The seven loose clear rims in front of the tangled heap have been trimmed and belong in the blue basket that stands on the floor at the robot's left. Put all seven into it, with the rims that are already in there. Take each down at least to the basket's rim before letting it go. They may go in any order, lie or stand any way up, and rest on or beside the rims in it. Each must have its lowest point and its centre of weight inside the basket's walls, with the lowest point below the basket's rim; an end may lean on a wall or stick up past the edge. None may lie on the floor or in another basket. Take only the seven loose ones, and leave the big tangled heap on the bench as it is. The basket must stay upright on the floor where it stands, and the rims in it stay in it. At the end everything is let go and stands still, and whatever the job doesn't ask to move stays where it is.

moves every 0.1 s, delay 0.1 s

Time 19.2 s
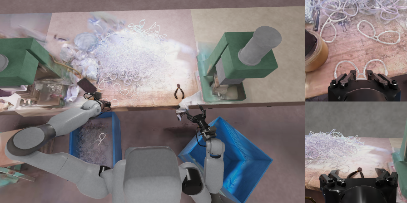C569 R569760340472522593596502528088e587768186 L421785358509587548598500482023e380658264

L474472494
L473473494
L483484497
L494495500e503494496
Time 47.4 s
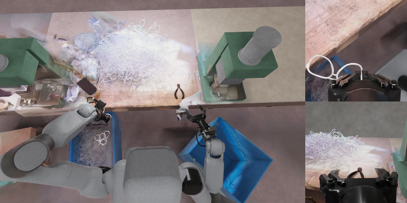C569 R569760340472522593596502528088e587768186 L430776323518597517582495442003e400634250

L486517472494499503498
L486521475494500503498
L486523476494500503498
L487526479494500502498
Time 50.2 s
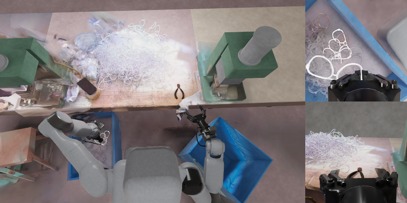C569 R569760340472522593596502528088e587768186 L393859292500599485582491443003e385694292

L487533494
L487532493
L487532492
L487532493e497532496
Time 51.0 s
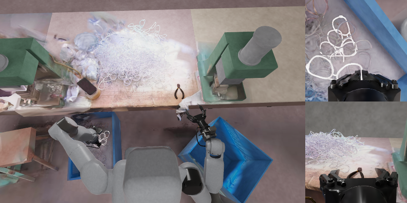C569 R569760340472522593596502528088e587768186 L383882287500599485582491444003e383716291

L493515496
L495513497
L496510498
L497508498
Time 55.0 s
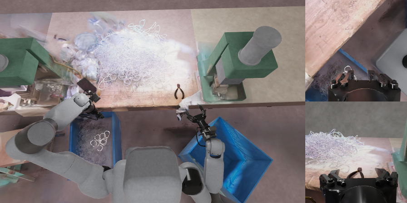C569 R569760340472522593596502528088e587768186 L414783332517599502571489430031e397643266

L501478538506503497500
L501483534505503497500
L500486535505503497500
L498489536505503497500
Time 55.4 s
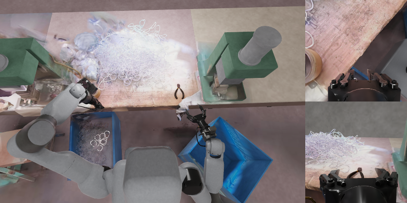C569 R569760340472522593596502528088e587768186 L416774348523597509566491426031e398644268

L498491536505504497500
L497494537505504497500
L496496537504503497500
L495498537504503497500
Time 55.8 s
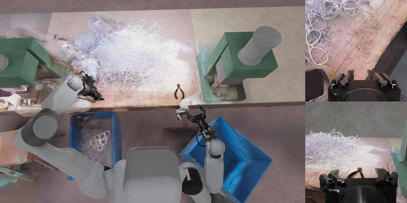C569 R569760340472522593596502528088e587768186 L416770362529595514562493422031e397648274

L494501538505503497500
L493504537505503497500
L492505536504503497500
L491506536504503497500e493529520
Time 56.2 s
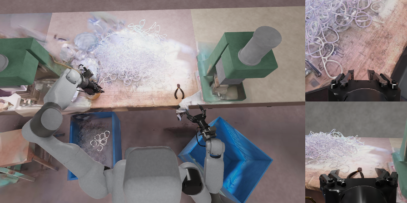C569 R569760340472522593596502528088e587768186 L415771377534592518558494419031e397655282

L491508535504503497500e493531519
L493508532504502496500
L494506522503502498500
L495505517503501499500
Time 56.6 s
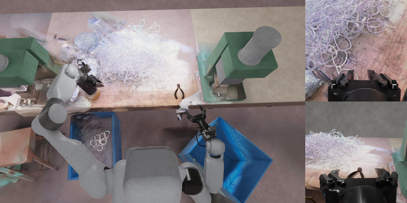C569 R569760340472522593596502528088e587768186 L413773390539590521554496416031e396666290

L496505516502501499500
L496506514502502499500
L496505513
L497503510501501499500
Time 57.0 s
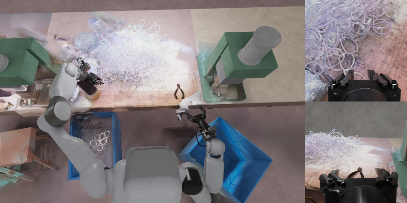C569 R569760340472522593596502528088e587768186 L411775396541588523552498415031e397672294

L498502508
L498503507501500499500
L498503507
L498503507501501499500
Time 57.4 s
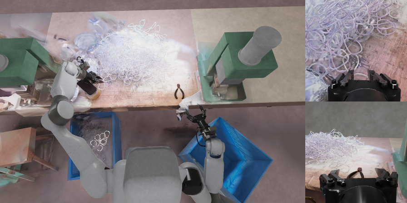C569 R569760340472522593596502528088e587768186 L410776399542587523551498414031e398675296

L499501506
L499501503
hold
hold
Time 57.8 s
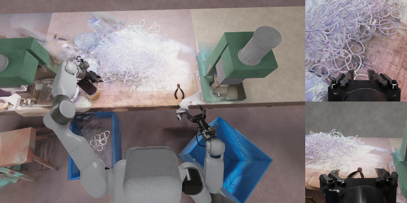C569 R569760340472522593596502528088e587768186 L410777401543587524551499414031e398678298

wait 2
L511510504
L521520509
L518518506
L511516504
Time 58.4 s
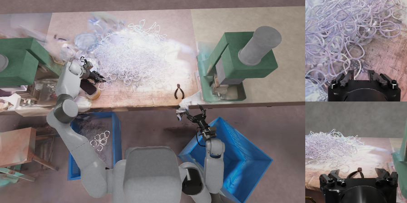C569 R569760340472522593596502528088e587768186 L415782403544587524550498414031e400680300

L508517506501500500500
L510519505
L508517504
L504510504
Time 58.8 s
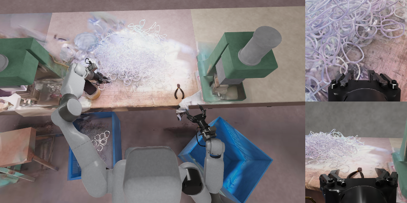C569 R569760340472522593596502528088e587768186 L419788405544587524550499413031e402684303

L502506502
L500502502500500500468
L500501501500500500468
L500500500500500500479
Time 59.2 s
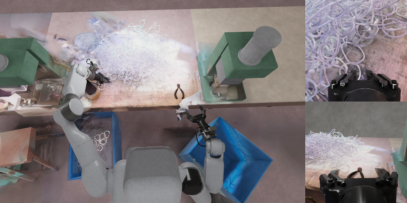C569 R569760340472522593596502528088e587768186 L420790406544587524550498413012e403686304

hold
hold
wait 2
L506493493
L513486485
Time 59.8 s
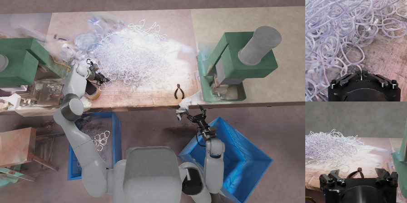C569 R569760340472522593596502528088e587768186 L421790405544587524550498413002e403685303

L518483478e485470479
L520485474e484473477
L523485476
L516490484
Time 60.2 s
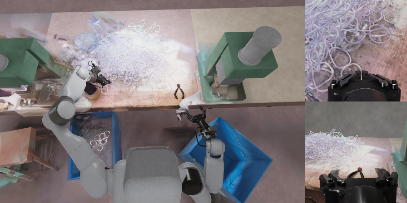C569 R569760340472522593596502528088e587768186 L427784397544587524551499414002e398675296

L515481482
L519470475
L514476483
L505492494e495496493
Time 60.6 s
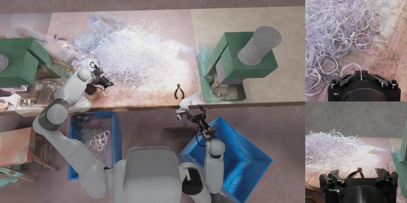C569 R569760340472522593596502528088e587768186 L434775390544587524550499413002e396666290

L498503498e495503498
hold
hold
hold
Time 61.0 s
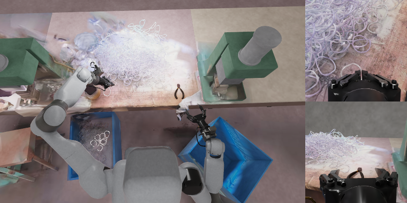C569 R569760340472522593596502528088e587768186 L435775389544587524550498413002e394665288

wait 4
L498496486499500502498
L496492472497500504498
L495490465496501504498
L495491464496501504498
L494493464496500504498e488489476
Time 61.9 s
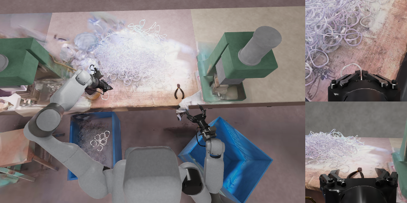C569 R569760340472522593596502528088e587768186 L433773378539590520550497413002e392660282

L494494465496500504498e488491476
L496494465496501503498
L496495465496501503498
L494498463496500504498
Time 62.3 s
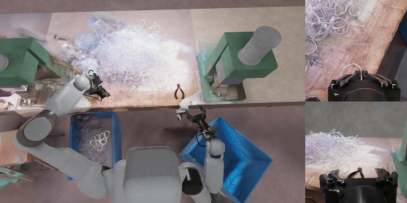C569 R569760340472522593596502528088e587768186 L430771364534593515550495413002e388655273

L493500463496500504498
L493501464496501504498
L492504464496501504498e506484484
L492507464496500504498e509483486
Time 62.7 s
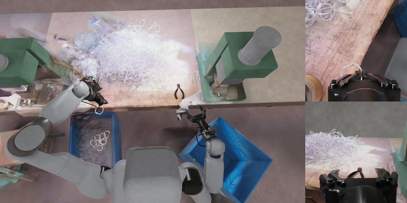C569 R569760340472522593596502528088e587768186 L426771349528595509549494413002e387651265

L490508465496500504498
L491511466496500504498
L490514467496500504498e507490493
L491516467495500504498e509490497
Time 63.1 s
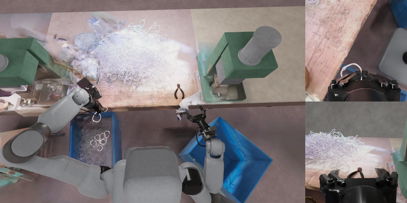C569 R569760340472522593596502528088e587768186 L422776335523597504550492414002e388647260

L489519470495500504498
L490523472496500504498
L490524473496500504498
L491526474495500504498e505501511
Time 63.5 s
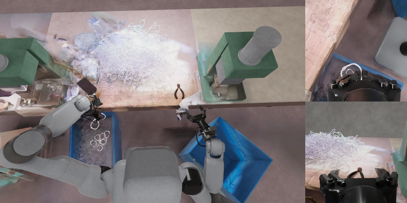C569 R569760340472522593596502528088e587768186 L418784324516599499550491414002e390645260

L490528477495500504498e506503516
L490529477495500504498
L490531479495500504498
L490532481495501504498
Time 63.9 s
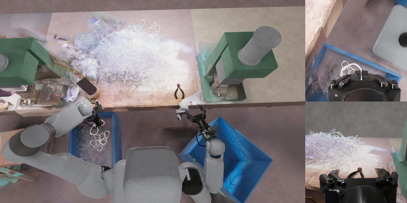C569 R569760340472522593596502528088e587768186 L413795316510599493550489414002e391647265

L491532482495501504498
L491532485495500504498
L491533487495500504498
L491533488496500504498e508518529
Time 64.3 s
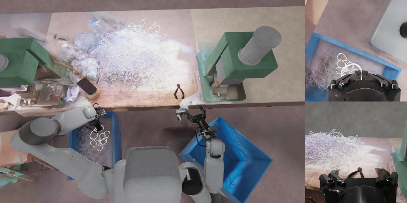C569 R569760340472522593596502528088e587768186 L409809309504599487550486415002e391654274

L492533488497500502498e505519524
L491534488
L490534488
L491534489
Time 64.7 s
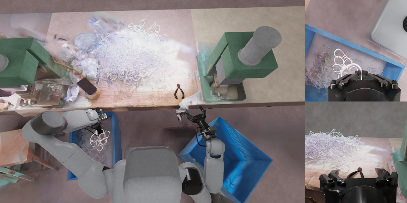C569 R569760340472522593596502528088e587768186 L406822305501599484551485415002e392663283

L492534491
L492534491
L491534491
L491535492
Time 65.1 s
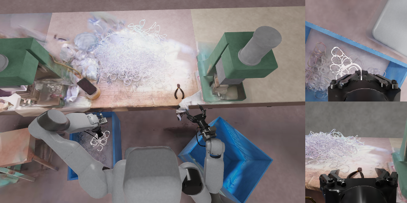C569 R569760340472522593596502528088e587768186 L402836301502599484551485415002e389674288

L491535492
L491534492e490533503
L491535492e489533501
L492535492
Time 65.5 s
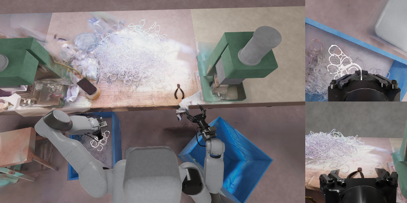C569 R569760340472522593596502528088e587768186 L399850298502599483551485415002e386686291

L492534493
L491535492
L491535492
L491534492
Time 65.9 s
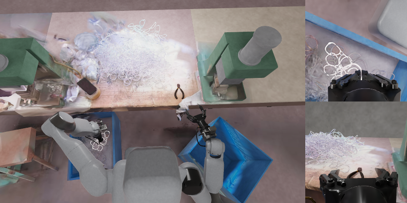C569 R569760340472522593596502528088e587768186 L396864295502599483551485415002e385699293

L491534492e497533498
L491534492e497534496
L491535491
L491535491
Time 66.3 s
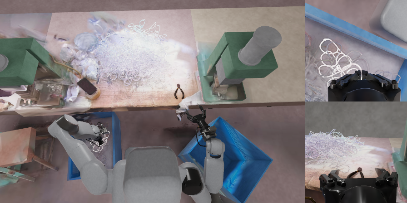C569 R569760340472522593596502528088e587768186 L392878291502599483551485415002e385712293

L491532491
L494520495
L496516496
L497517497e499517495
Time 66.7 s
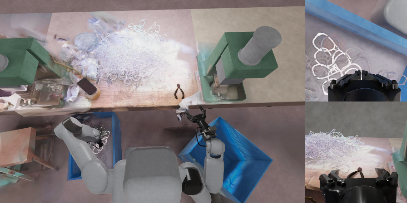C569 R569760340472522593596502528088e587768186 L389889288502599483551485415002e386722292

L496517495e499517494
L496513496
L497510497
L499508498
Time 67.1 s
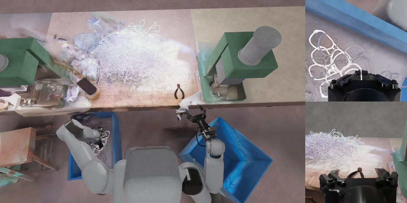C569 R569760340472522593596502528088e587768186 L388895286501599483551485415002e386728291

L499508498
L499507499
L499507498
L499505499
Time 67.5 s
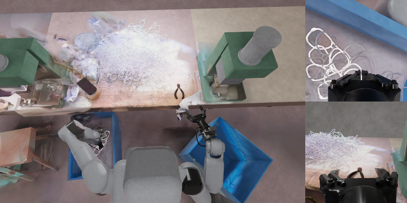C569 R569760340472522593596502528088e587768186 L387898285501599483551485415002e387731291

L500504500500500500530
L501503501500500500530
L502502501500500500524
L501500501500500500508
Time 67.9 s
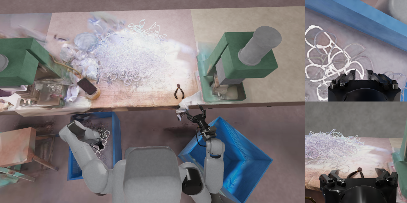C569 R569760340472522593596502528088e587768186 L387899285501599483551485415027e387732290

hold
hold
hold
hold
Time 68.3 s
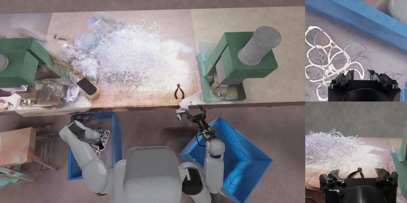C569 R569760340472522593596502528088e587768186 L387899285501599483551485415032e387732290

hold
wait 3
L504487505500500500518
L508474510500500500518
L517460516501500500512
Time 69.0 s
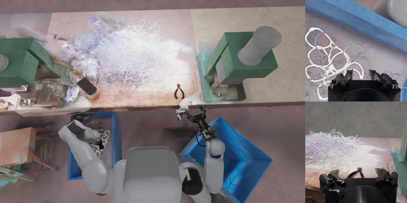C569 R569760340472522593596502528088e587768186 L388896286501599483551485415042e387729291

L523451517
L532449516e487457495
L536451515e488461492
L543454513503497497500
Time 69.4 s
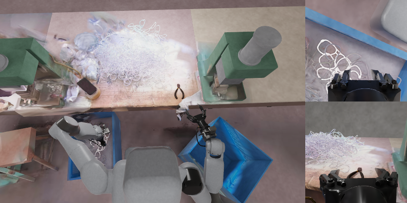C569 R569760340472522593596502528088e587768186 L397877292500599483551486415049e383713291

L546455514505495496500
L546457510506494496500
L548459510506494495500
L550461509506494495500e499476496
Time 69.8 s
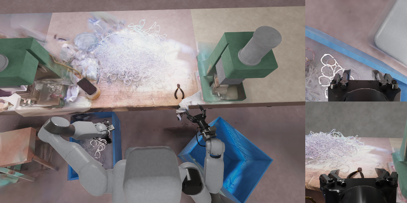C569 R569760340472522593596502528088e587768186 L414859296504599490557489418049e379700287

L550461511506494496500e505477501
L549462509506495497500
L549463510506495496500
L551464511506495496500e510483507
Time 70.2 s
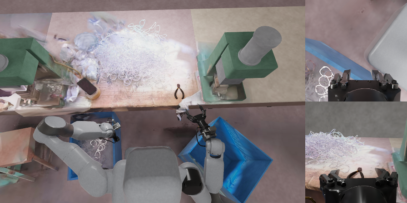C569 R569760340472522593596502528088e587768186 L433844300510600499564493424049e379692286

L551464514506495496500e516482513
L551464515506496496500
L549465517507495496500
L549465518507495496500
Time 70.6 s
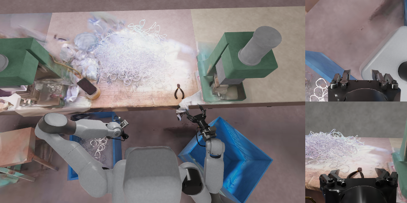C569 R569760340472522593596502528088e587768186 L453829306514599508571496430049e384686289

L549465519506495496500e522487516
L548464523507495497500e524486517
L546464525507495497500
L546464526507495496500
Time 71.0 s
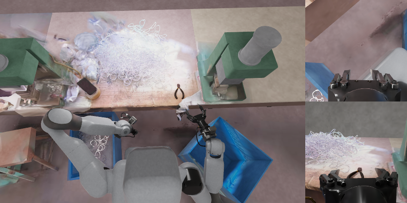C569 R569760340472522593596502528088e587768186 L471815313517597518577498436049e392681295

L544464530507495496500
L542464533507494496500
L540463536507494497500e519496510
L538463537507494497500e516499510
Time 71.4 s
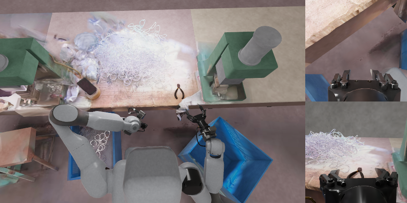C569 R569760340472522593596502528088e587768186 L488801324520594528582499443049e402677300

L538463538507494496500
L534464540507494496500
L531463543507494496500e514502508
L528463546507493496500e511509509
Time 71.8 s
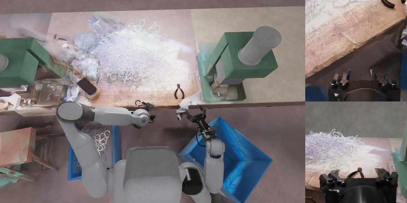C569 R569760340472522593596502528088e587768186 L502786339521590538587500451049e409675303

L528464545506493496500
L525464546506494496500
L522463548506493496500e512513510
L516467545506493497500e508520511
